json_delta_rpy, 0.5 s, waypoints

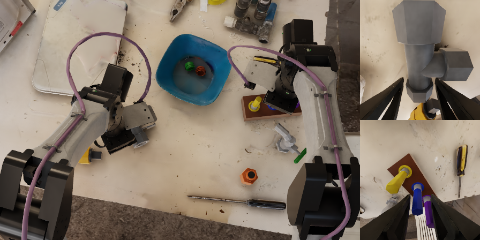R 457 -169 76, 3 -1 -100, 96 -27 3, 39. L 319 196 22, 0 0 -100, -81 -58 0, 58. Camera 142 12 990, 23 4 -97, 17 -99 0

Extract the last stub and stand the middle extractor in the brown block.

{"right": {"position": {"x": -4.7, "y": 1.6, "z": -5.7}, "rotation": {"roll": -0.1, "pitch": 0.9, "yaw": -0.6}}}
